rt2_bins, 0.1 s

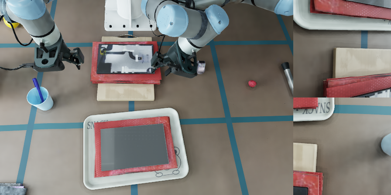R 414 -237 127, -2 4 -100, 1 -100 -4, 80. L 424 110 102, -1 -43 -90, -1 -90 43, 61. Camera 850 2 799, -41 7 -91, 6 100 5

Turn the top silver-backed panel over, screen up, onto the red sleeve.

0 114 145 124 133 128 127 22 128 128 128 128 128 128 80
